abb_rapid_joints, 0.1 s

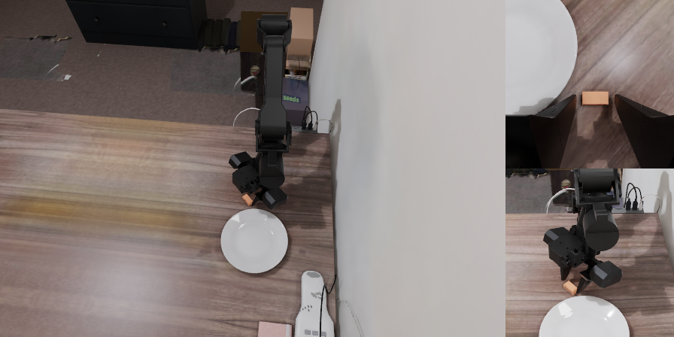R joints 5 67 29 -36 18 49, 210 -36 21, 27 -30 -92, -72 -69 1, 46. Camera 628 20 794, -55 -6 -83, -11 99 0
MoveAbsJ [5.0,67.4,28.6,-36.4,18.4,48.5], vmax, fine, tool0;
g_MoveTo 45.9;

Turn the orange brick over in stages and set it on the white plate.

MoveAbsJ [4.9,67.7,28.0,-35.4,18.4,48.4], vmax, fine, tool0;
g_MoveTo 3.2;
